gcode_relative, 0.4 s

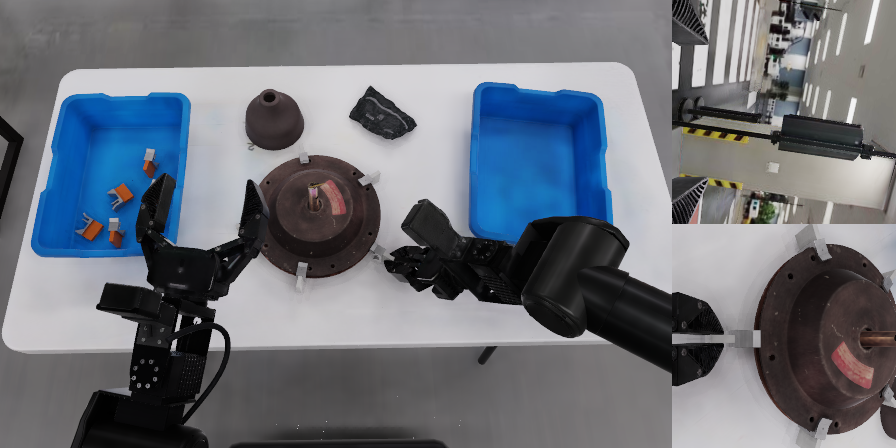R 411 -100 38, 33 47 -82, 83 -56 0, 7. L 448 152 315, 98 -15 13, -16 -97 15, 104. Camera 147 5 864, 38 -1 -93, -1 -100 0

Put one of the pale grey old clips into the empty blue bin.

T1 G91 G1 X18.9 Y-31.1 Z36.7 A-0.4 B0.5 C-8.6 S0.0
